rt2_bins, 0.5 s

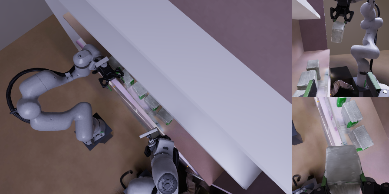R 243 -103 261, 29 38 -88, 95 -24 21, 51. L 297 274 180, -11 -99 6, -99 12 8, 88. Camera 164 -108 1237, 19 20 -96, 73 -68 0

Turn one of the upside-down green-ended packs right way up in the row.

0 123 122 105 94 124 126 222 151 161 109 158 120 129 0
